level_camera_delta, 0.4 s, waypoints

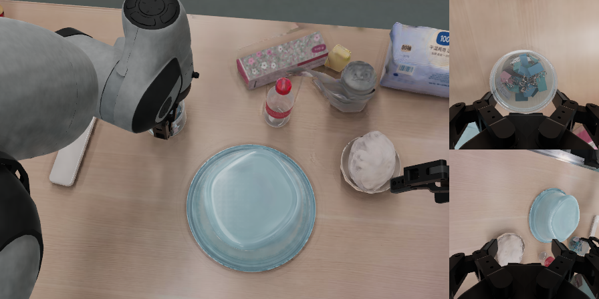R 284 689 162, -46 89 3, -88 -46 6, 85. L -95 833 351, -2 100 1, 23 0 97, 85. Camera 883, 0 95 31, 100 0 0

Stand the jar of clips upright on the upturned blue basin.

R500500500500500500499 L499500495500501498499
